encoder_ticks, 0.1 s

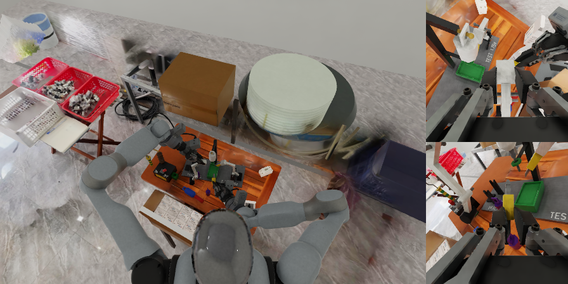R joints 7 50 -83 119 95 32 46, 474 39 135, 78 47 -42, 25 -84 -48, 14. L joints 129 55 -77 -73 -81 14 62, 535 95 240, -11 -64 -76, -96 -11 24, 24. Camera -110 4 1338, 57 3 -82, 3 -100 -2
2124,2622,1098,3400,3131,2413,2571,14,3512,2674,1173,1214,1129,2210,2757,24

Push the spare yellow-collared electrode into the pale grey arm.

2081,2596,1127,3383,3094,2434,2523,0,3512,2674,1173,1214,1129,2210,2757,0
